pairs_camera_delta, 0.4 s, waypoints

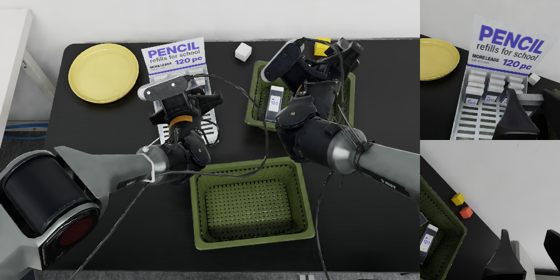R 218 -150 681, 40 -63 66, 46 -49 -74, 46. L -49 -107 789, -3 -63 77, 94 -28 -19, 31. Camera 847, -4 -42 -91

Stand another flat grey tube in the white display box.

R: position x=+0 y=+0 z=+0 rotation rx=+0.0 ry=+0.0 rz=+0.0 | L: position x=+10 y=-19 z=+32 rotation rx=+0.4 ry=-4.5 rz=+2.1 grip=-11
